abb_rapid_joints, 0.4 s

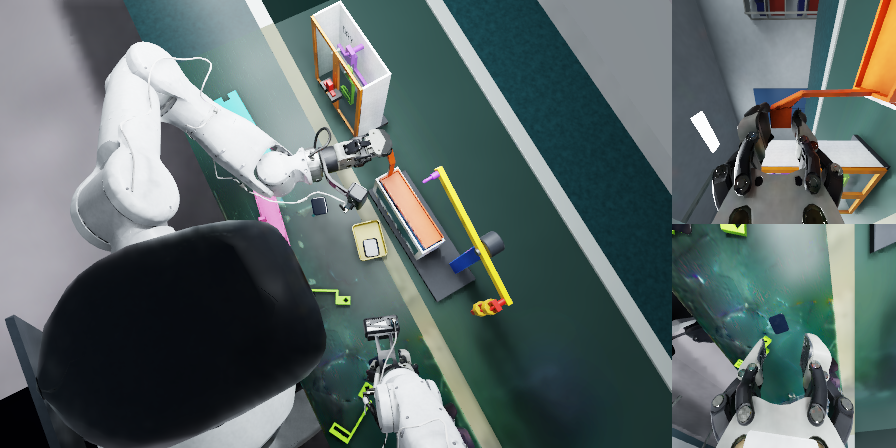R joints 40 -55 -69 -129 -1 9 24, 270 -162 107, 9 24 -97, 95 -32 0, 50. L joints 48 -27 -4 -106 133 37 -46, 470 252 203, 98 -20 1, 1 -2 -100, 28. Camera 187 -75 1213, 10 21 -97, 90 -45 0
T_ROB_R: MoveAbsJ [39.6,-54.8,-69.0,-129.3,-0.5,8.8,23.5], vmax, fine, tool0;
T_ROB_R: g_MoveTo 49.7;
T_ROB_L: MoveAbsJ [48.5,-27.3,-4.4,-106.5,133.1,36.8,-45.5], vmax, fine, tool0;
T_ROB_L: g_MoveTo 27.9;

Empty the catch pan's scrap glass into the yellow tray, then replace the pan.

T_ROB_R: g_MoveTo 49.1;
T_ROB_L: MoveAbsJ [49.3,-28.9,-3.8,-103.8,133.4,37.7,-45.3], vmax, fine, tool0;
T_ROB_L: g_MoveTo 0.0;
